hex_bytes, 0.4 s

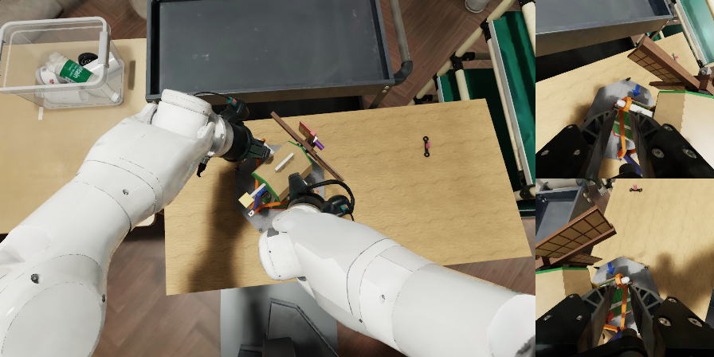R 86 665 120, 18 87 45, 36 37 -86, 17. L -24 670 230, 47 87 15, 83 -38 -41, 17. Camera 861, 0 97 24, 100 0 0

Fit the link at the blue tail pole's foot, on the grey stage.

8018025C6800800800C297A67D36047F8832842C38
